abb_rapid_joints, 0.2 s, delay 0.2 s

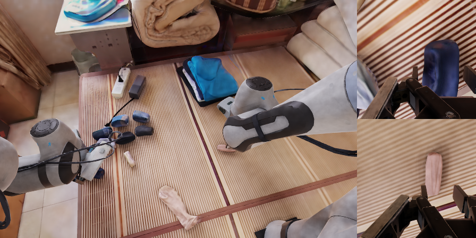R joints 25 -4 -18 -159 1 156 -62, 386 -250 76, 1 2 -100, -92 39 0, 43. L joints 19 14 -14 -147 10 161 -60, 445 319 22, 0 0 -100, -82 57 0, 68. Camera 88 59 794, 54 -16 -83, -29 -96 0
T_ROB_R: MoveAbsJ [24.6,-3.6,-17.9,-158.6,1.4,156.0,-61.7], vmax, fine, tool0;
T_ROB_R: g_MoveTo 43.0;
T_ROB_L: MoveAbsJ [18.7,13.6,-14.1,-147.1,10.2,160.6,-59.7], vmax, fine, tool0;
T_ROB_L: g_MoveTo 67.8;

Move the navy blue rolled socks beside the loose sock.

T_ROB_R: MoveAbsJ [23.6,-6.0,-17.6,-158.5,-3.7,153.2,-57.1], vmax, fine, tool0;
T_ROB_R: g_MoveTo 43.2;
T_ROB_L: MoveAbsJ [18.0,14.6,-13.3,-147.1,11.4,161.5,-60.7], vmax, fine, tool0;
T_ROB_L: g_MoveTo 68.1;
